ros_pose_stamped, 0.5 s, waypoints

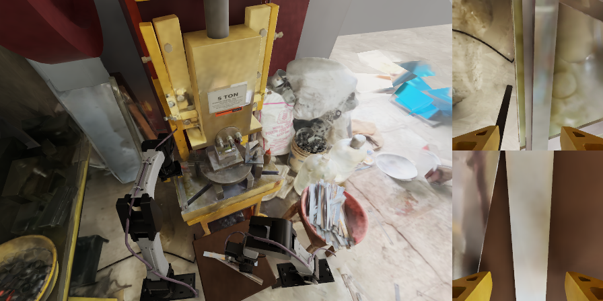R 81 -56 568, 0 1 -100, 97 -26 -1, 47. L 407 253 879, 8 -1 -100, 25 -97 3, 38. Camera -64 29 1603, 64 -4 -77, -9 -100 -3
right_pose: {position: {x: 0.0812, y: -0.0561, z: 0.5682}, orientation: {x: -0.793, y: -0.610, z: -0.001, w: 0.006}}
right_gripper: {position: 0.0466}
left_pose: {position: {x: 0.4066, y: 0.2529, z: 0.8791}, orientation: {x: 0.991, y: 0.125, z: 0.041, w: 0.008}}
left_gripper: {position: 0.0382}

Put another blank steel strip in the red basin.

right_pose: {position: {x: 0.0795, y: -0.0624, z: 0.5565}, orientation: {x: -0.793, y: -0.609, z: 0.015, w: -0.009}}
right_gripper: {position: 0.0413}
left_pose: {position: {x: 0.4065, y: 0.2528, z: 0.8791}, orientation: {x: 0.991, y: 0.124, z: 0.041, w: 0.008}}
left_gripper: {position: 0.0383}
